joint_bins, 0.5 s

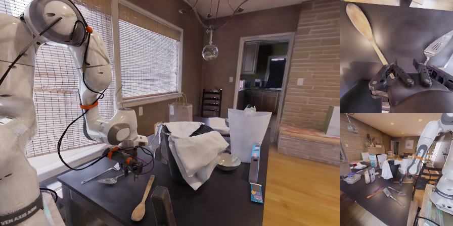R joints -22 10 23 -158 -17 171 2, 400 41 55, 7 3 -100, -27 96 1, 58. Camera 14 -598 537, 70 69 -21, 70 -71 2

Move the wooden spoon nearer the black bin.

102 118 125 125 138 109 55 201
